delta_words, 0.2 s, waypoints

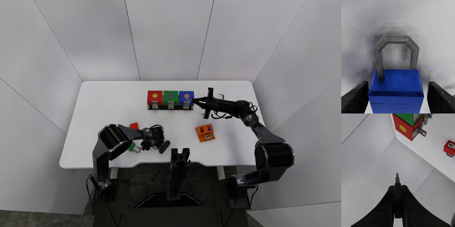R 133 736 500, -83 36 44, -12 65 -75, 7. L -102 982 384, -27 94 21, -61 0 -79, 65. Camera 1003, 2 86 50, 100 -2 0

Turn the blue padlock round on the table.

R right 1 tipaway 0 close 7 L right 0 ccw 1 open 1
